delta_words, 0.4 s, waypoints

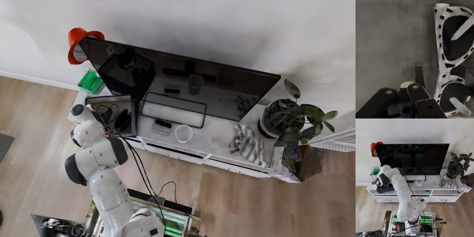R -516 1269 357, 0 100 2, -25 2 -97, 43. Camera 1329, 0 95 31, 100 0 0

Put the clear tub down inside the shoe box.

R right 13 up 148 near 8 tipnear 2 cw 9 tipleft 1 close 1
